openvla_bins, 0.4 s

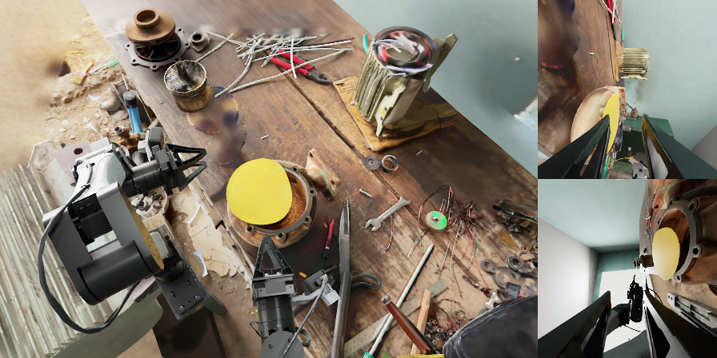R -4 122 606, -13 -88 45, -8 46 88, 43. L -149 -42 744, 87 -33 36, 15 -53 -84, 44. Camera 803, 0 -44 -90

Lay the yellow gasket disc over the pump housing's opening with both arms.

128 128 128 128 128 128 114 128 128 128 126 128 128 114
